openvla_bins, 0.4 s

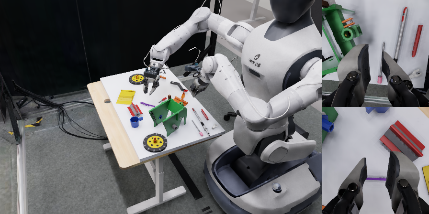R -73 -78 1437, -29 96 -7, -94 -26 23, 24. L 175 -73 1349, -30 49 82, 90 -14 41, 14. Camera 971, 0 -78 -63

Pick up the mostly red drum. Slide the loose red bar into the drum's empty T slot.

114 138 128 168 99 112 40 162 129 138 152 168 107 27
